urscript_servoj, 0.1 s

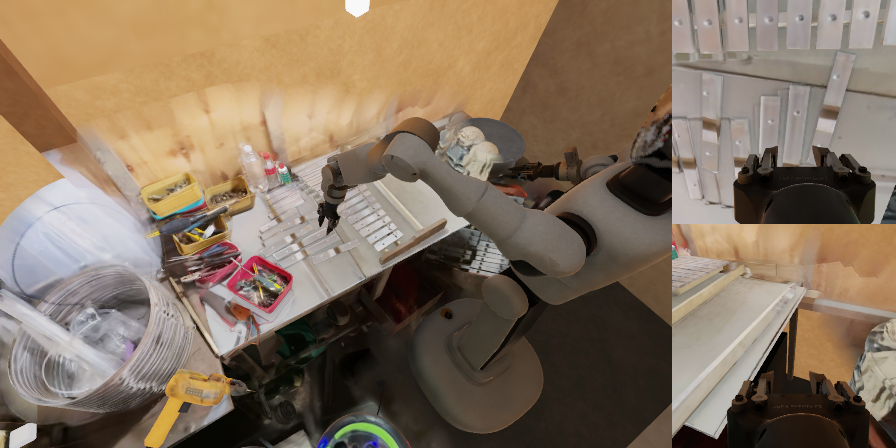R joints -59 -12 -31 127 73 15 15, 385 -319 150, 77 28 -57, 34 -94 1, 45. L joints -48 -60 145 -72 -58 12 43, 535 473 104, 3 22 -98, -99 -13 -6, 45. Camera -75 755 1079, 51 -28 -81, -49 -87 -1
servoj([-1.0339, -0.2137, -0.5415, 2.2195, 1.2777, 0.2549, 0.2558]) # right
rq_move(143) # right
servoj([-0.8421, -1.0431, 2.5389, -1.2510, -1.0120, 0.2089, 0.7470]) # left
rq_move(143) # left

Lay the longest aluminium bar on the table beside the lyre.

rq_move(141) # right
servoj([-0.7835, -1.0175, 2.5347, -1.1803, -0.9470, 0.1573, 0.7696]) # left
rq_move(140) # left
